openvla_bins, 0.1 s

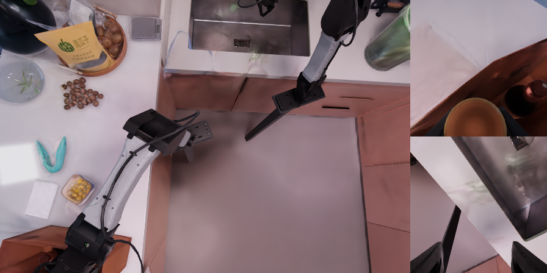R 233 -485 853, -3 19 98, 60 -78 17, 56. L -347 364 558, -56 67 49, -73 -68 9, 34. Camera 1036, 4 -19 -98

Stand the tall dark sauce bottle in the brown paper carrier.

128 128 128 128 128 128 149 128 129 135 128 128 128 0
